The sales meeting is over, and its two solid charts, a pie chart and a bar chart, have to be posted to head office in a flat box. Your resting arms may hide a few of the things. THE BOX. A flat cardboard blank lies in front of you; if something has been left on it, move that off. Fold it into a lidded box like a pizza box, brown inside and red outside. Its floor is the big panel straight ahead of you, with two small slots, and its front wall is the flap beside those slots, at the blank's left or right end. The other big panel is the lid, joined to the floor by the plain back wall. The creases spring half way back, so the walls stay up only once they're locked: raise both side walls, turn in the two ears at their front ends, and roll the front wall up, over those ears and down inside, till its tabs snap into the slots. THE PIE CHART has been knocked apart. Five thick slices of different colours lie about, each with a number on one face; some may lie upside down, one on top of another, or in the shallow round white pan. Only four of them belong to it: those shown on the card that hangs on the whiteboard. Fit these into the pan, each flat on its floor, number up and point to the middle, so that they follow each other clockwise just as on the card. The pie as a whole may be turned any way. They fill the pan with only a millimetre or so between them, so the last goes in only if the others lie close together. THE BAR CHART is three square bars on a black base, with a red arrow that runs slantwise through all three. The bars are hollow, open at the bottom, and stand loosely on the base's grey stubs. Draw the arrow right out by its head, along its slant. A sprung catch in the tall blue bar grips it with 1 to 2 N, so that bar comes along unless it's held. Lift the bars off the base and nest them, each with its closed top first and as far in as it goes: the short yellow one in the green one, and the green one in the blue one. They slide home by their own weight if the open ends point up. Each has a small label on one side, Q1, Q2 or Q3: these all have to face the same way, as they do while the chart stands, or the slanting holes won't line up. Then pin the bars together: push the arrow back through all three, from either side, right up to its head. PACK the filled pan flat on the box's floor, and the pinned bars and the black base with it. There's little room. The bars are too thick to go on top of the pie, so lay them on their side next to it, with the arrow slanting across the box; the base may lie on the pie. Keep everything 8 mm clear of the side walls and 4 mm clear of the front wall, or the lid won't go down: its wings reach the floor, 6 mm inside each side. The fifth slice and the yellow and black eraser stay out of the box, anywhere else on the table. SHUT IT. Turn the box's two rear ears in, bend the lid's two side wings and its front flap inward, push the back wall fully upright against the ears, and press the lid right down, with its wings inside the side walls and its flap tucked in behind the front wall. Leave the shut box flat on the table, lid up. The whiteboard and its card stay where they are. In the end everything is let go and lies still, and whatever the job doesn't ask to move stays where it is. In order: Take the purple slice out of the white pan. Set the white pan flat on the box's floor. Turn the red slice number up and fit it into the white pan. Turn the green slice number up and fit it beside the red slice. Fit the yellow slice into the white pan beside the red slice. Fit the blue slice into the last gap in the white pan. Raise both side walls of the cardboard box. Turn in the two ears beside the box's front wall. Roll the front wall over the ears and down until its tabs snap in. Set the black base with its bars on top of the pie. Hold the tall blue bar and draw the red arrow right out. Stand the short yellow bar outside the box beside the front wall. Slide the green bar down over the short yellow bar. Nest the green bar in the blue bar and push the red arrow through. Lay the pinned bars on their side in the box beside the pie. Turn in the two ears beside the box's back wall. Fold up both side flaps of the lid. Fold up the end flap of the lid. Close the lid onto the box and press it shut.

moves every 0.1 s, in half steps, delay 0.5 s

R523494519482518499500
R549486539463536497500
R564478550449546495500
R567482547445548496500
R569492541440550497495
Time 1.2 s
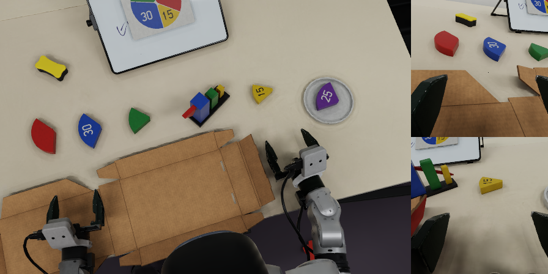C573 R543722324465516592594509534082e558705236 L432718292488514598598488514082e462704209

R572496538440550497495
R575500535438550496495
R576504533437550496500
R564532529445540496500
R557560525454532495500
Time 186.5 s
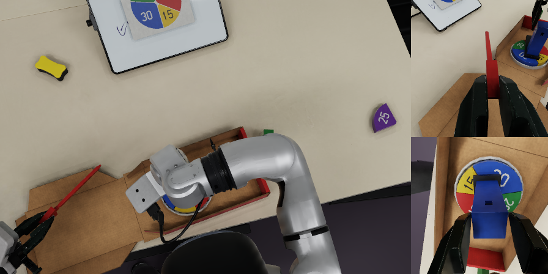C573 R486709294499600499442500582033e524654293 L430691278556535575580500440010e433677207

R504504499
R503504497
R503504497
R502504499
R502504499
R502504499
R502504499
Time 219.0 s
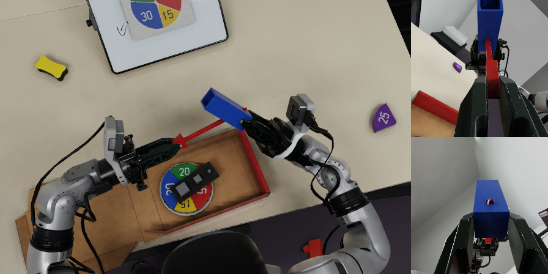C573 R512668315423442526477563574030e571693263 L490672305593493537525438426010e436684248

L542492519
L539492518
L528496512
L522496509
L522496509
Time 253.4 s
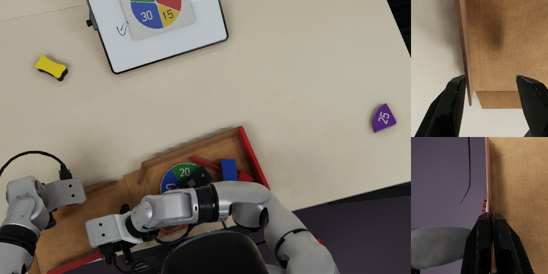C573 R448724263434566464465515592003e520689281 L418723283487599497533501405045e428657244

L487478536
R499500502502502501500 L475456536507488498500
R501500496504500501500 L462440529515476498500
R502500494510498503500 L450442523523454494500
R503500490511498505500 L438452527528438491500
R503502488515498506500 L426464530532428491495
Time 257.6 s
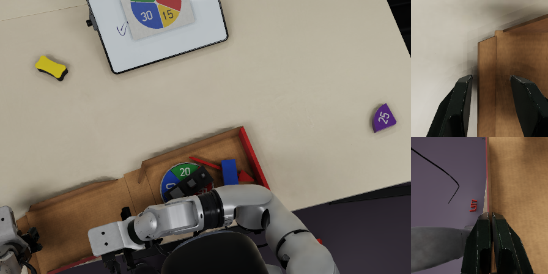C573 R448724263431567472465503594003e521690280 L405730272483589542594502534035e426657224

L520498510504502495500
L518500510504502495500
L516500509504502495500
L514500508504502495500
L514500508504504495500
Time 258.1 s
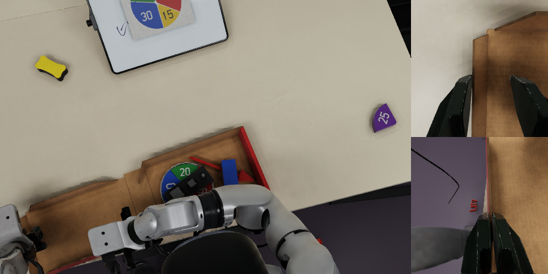C573 R448724263431567472465503594003e521690280 L407728272481589540593504536035e426656224

L510502507
L507502504
hold
hold
hold
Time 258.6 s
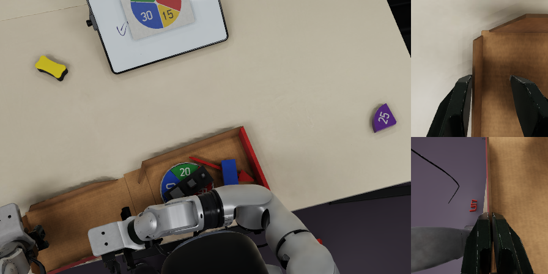C573 R448724263431567472465503594003e521690280 L408728273481589541593503536035e426656224

Le498522485
Le500548471
L495488509e502568465
L489474524507500506500e507576471
L488476519507500504500e508556481
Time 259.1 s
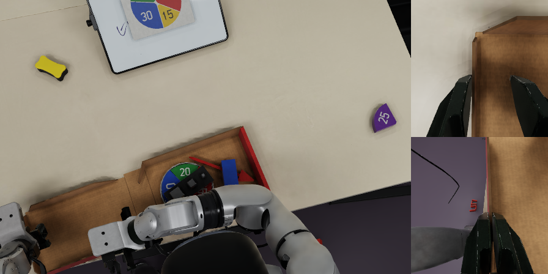C573 R448724263431567472465503594003e521690280 L409728274483589543594501535035e426657223

L488476513507500504500
L491494495
L494508484496494501500
L494510484496494501500
L495510482494496500500
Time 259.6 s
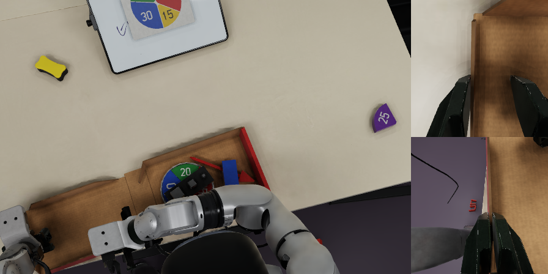C573 R448724263431567473466502594003e521690280 L410730273484590540594501534035e427667219

L498508487
L498504493
L499504496
L499502498
hold
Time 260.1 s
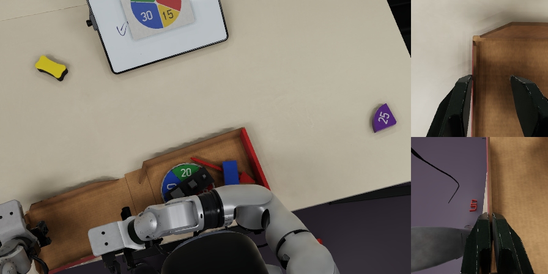C573 R448724263431567472465503594003e521690280 L410727275484588544594500535035e427669218

hold
hold
hold
L488484497
L478468491
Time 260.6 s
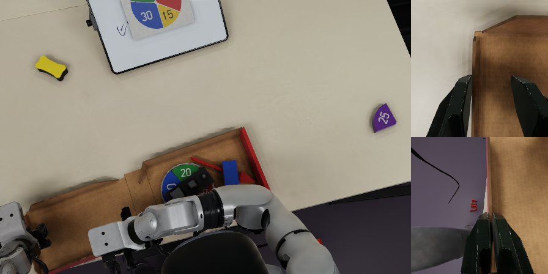C573 R448724263431567472465503594003e521690280 L409728274484589542594501535035e427669217

L476454482508504502500
L479448479517506505500
R502498501 L480456477533512508494
L477458485547518512494
R502496501498500501500 L472460483553520518488
R501494502497500503500 L477462481553520520488
R503488503495500509500 L489472474549520519488
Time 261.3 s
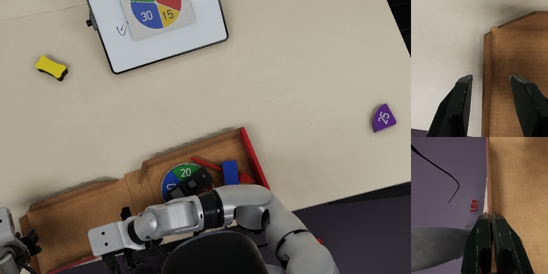C573 R448724263431567472465503594003e521690280 L406724269483590541594502535035e428666214

R505484504494502513500 L498482464545520517491
R505478504494502515500 L506490458544520515491
R505476504495500517500 L514496454542520512494
R507474506494500521500 L528502456539520509495
R508470507493500525500 L537502461539522509495
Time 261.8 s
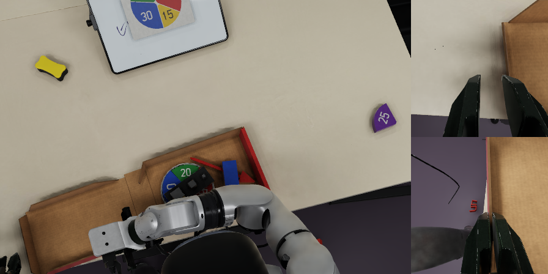C573 R448724263430566472465503594003e522691281 L402719260483572568596497527018e435666199

R512464508491500531500 L549502469539522508500
R516458511490500535500 L556502473538522505500
R519454512488500540500 L566500482536522504500
R521452513488500542500 L571496492534522504504
R525454516488502542500 L576488510531522501500
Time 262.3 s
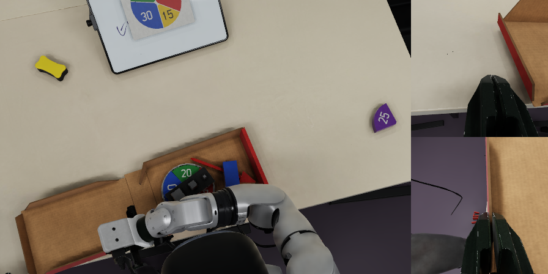C573 R450720263423555469465504594003e528693281 L404717252487542590599499515000e445677191

R525456514488500540500 L579482523525520499500
R519468512493500529500 L560484524518516497500
R514476510496500522500 L557480532513514498500
R510480509497500518500 L559478540509514498500
R510482507497500516500 L562476545509514498500
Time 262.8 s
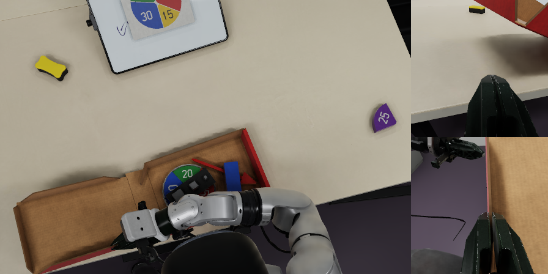C573 R454713264412530464464505593003e540697279 L416717248500514599600500500000e453687192

R507486506499500510500 L558474551505514497500
R503490505500500506500 L555470554501512496500
R501494502 L556466556499512498500
R501494502 L550466544499510498500
R501496502 L545468530499506496500
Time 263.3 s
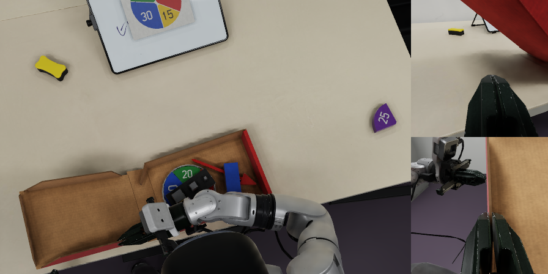C573 R458708266408511463464505593003e546699275 L428712256511502599599501489000e457689191

R501496502501500502517 L531480513
R501496502501500502517 L521490506
R502502501501500498510 L514498502
R502504501 L513500500
R502504501 L513500500
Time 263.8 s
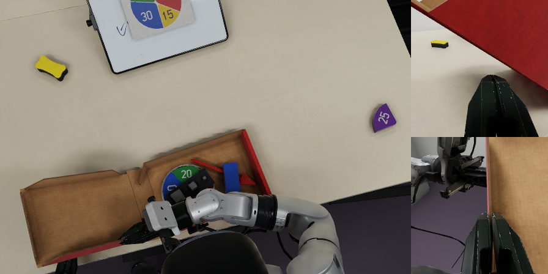C573 R458707266407508463463505593003e547700275 L437705266517500599599502483000e456687190

L511500499
R528500512 L508500500
R555496525 L506500500
R564492525500500500500
R562486524501498498506 L502500501500502500500
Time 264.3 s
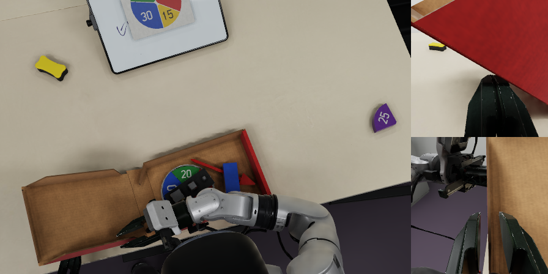C573 R458706266407507463463504593018e548699275 L439703268517500599599501483000e457686189

R564488531502498492506 L502498501
R568492537504500487500 L503496503500504500500
R543492523500500492500 L503496503
R543494523501500490507 L503496503
R553498532504500487507 L503494503500504500500
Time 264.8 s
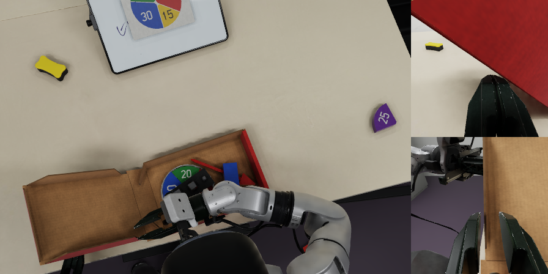C573 R467707271407510464464503593020e555697275 L440703268518500598598500482000e457686189

R569500543506500481500 L505492504
R547496531503500488500 L503494503
R546496534503502488507e523478494 L501492502502502499500
R556498542505502485507 L501492502
R571504555506504479500 L501492502502504501500
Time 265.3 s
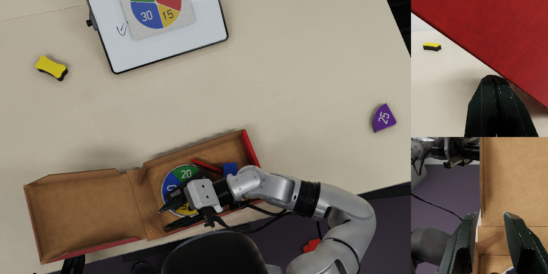C573 R480706277409520464464502593029e564690276 L441703268520501598598500480000e456685189

R552502543504504487500 L501492502
R550498542505504489507 L501492504
R557496546506504485507 L501490504502502499500
R571500555508504479500 L503488505502504499500
R552498543506504487500 L501490504
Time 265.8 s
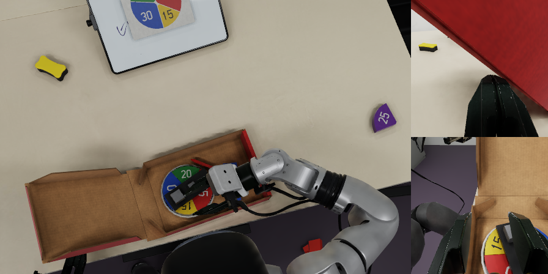C573 R493707285413534464463502593037e571682275 L442702269523501597597500477000e455685189

R554498543508504488508 L501490504
R563500548509504484508 L501490504502502501500
R577502558513504479500 L503490505502504501500
R557500546509504484500 L501490504
R559500547509504484507 L499490504
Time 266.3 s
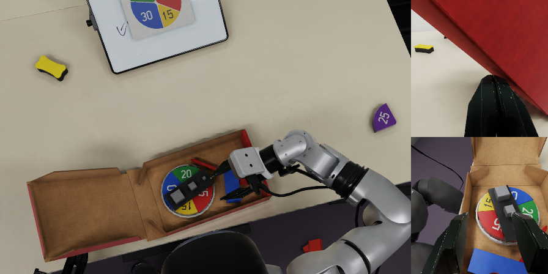C573 R505708292418546466463503593043e575675275 L443702269525501597597500475000e454684189

R566500551510504482507 L501488504502502501500
R579502559513506479500 L501488504502504501500
R560502545509506484500 L501490504
R556522537508506486500 L504488507502506499500
R556540535506506487500 L512484510502510499500
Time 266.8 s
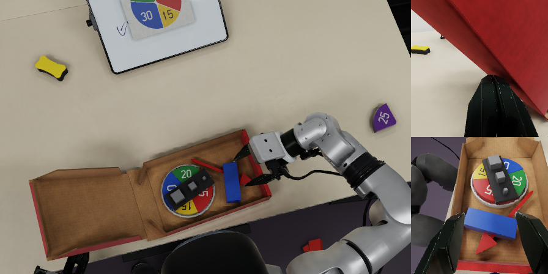C573 R517708300425557468462502592052e576672275 L444701270528502596596500472000e454684189

R552544534505506489500 L512484510502510499500
R537556523504504493500 L519480514502514501500
R521568514504504495500e482522511 L525476520502518501500
R514562508503504497500e485516510 L523478519502518501500
R494540500501506496500 L534478525500524500500
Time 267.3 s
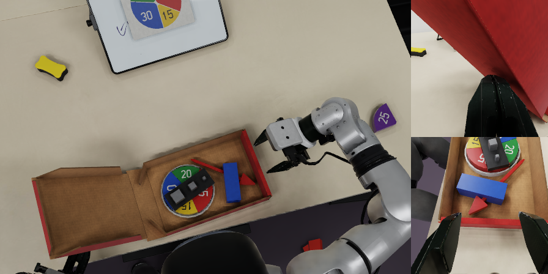C573 R528711308431567471462501593057e575671276 L446699271531502595595500469000e452683189

R467520490 L547476533496530501500
R464506489 L563480542491538503500
R477502493 L568488545488538507500
R492500500 L545496530491524503500
R498500501 L545506530488522507500
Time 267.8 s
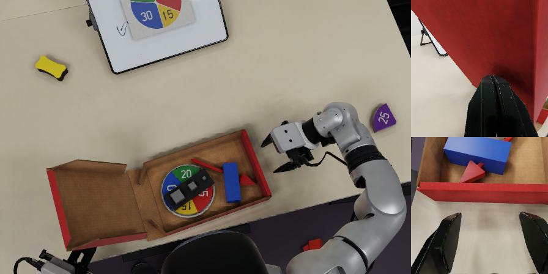C573 R533724310435570473462501592057e571676278 L451696274542503591591501458000e447682192

R503500503 L552510536485528510500
R505500504 L564514544482534518500
R507500504 L563526542478532518500
R507500504 L561536539475530522500
R507500504 L560544538474528526500
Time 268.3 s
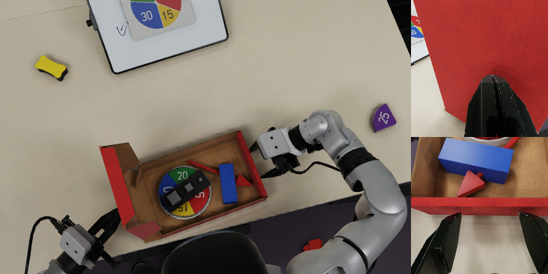C573 R526725308434570473463501593057e572676278 L463693282564511576577501436000e437681203

R507500504 L554554537474522530500
R505500504 L549556531477518529500
L529542521483510522500
Re499490504 L522536519488506519500
Re498488506 L520530518491506516500
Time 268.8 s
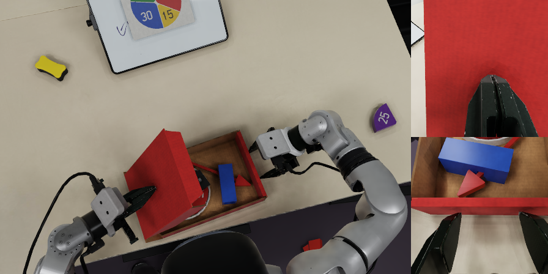C573 R526725308434570473463501593057e572676278 L478696292579528555557503418000e431682221

L521524521495506515500
L513518519496504513500
L510514515499500512500
L506510514500498508500
L506508514502498509500
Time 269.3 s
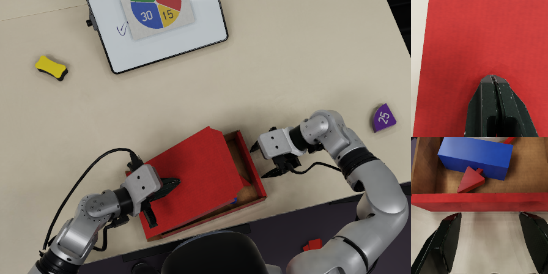C573 R527725308434571474464501593057e572675278 L488705296579548540546499411000e432684238

L508504517502500507500
L508504517502500507500
L508504517502500507500
L504498516502500507500
L502494515
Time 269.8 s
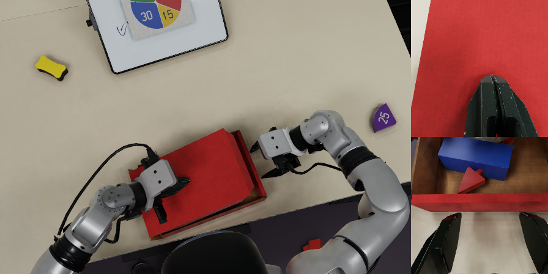C573 R527726308434570474464501593057e572675279 L492711297576555535543498410000e434685243

L498490514
L498488514506498502500
L498488514506498500500
L499488512506498500500
L501488511
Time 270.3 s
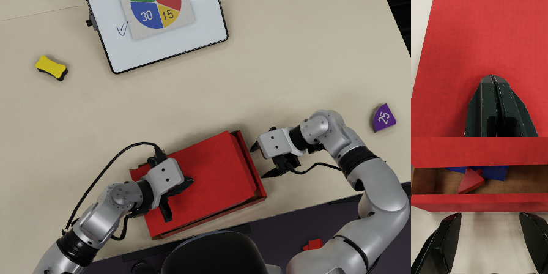C573 R527725308434570474464501593057e572674279 L494714298573559533543497410000e436685246

L499490510
L500494506
hold
hold
hold
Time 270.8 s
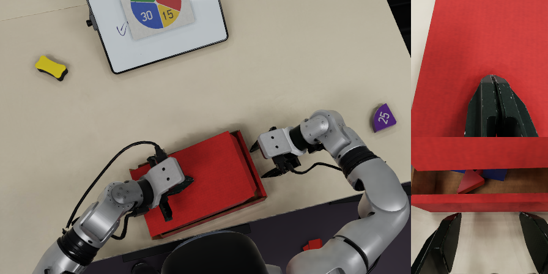C573 R527725308434570474464501593057e572674279 L493714298573560534543498410000e436685246

L502510499499502502500
L502522499
L506532495496502505500
L506536493496502505500
L505536491494502505500
L502534494
